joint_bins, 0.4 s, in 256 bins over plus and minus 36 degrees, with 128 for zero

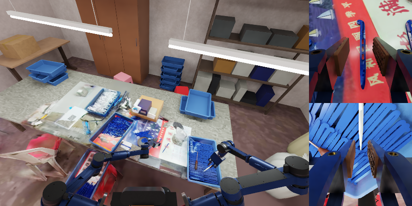R joints -23 -8 -117 -73 -60 -96, 317 -541 127, -7 12 -99, -87 -49 0, 17. L joints 18 105 -38 -44 33 -57, 587 -104 36, 53 -39 -75, -60 -80 -1, 33. Camera -105 -18 1298, 71 -3 -71, -1 -100 3

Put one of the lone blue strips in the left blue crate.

128 128 128 128 128 128 56 130 129 130 129 126 128 115
